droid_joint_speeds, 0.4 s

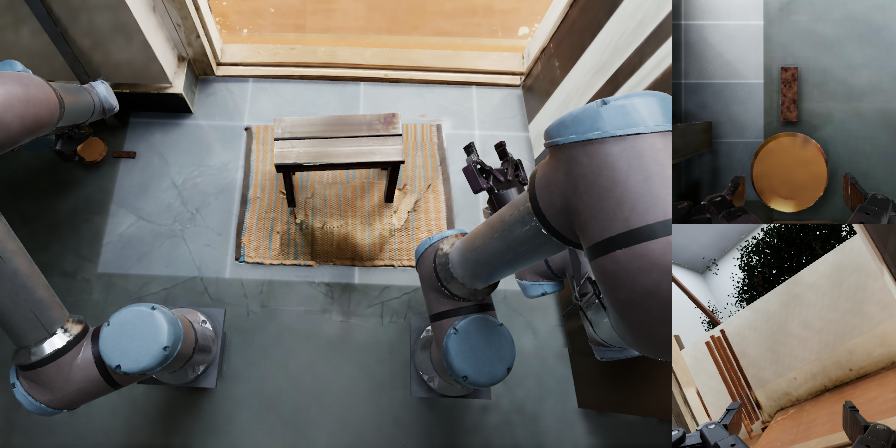R joints 12 -80 148 -36 -7 -3, 417 -331 345, 95 32 6, 31 -83 -46, 87. L joints 115 -41 95 -143 -90 -64, 531 676 55, 0 0 -100, -100 0 0, 87. Camera -49 -50 1170, 32 2 -95, 4 -100 0

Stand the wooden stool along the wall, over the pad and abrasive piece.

[0.01, 0.02, -0.01, 0.03, 0.00, -0.04, 0.00, 0.00, 0.00, 0.00, 0.00, 0.00, 0.00, 0.00]
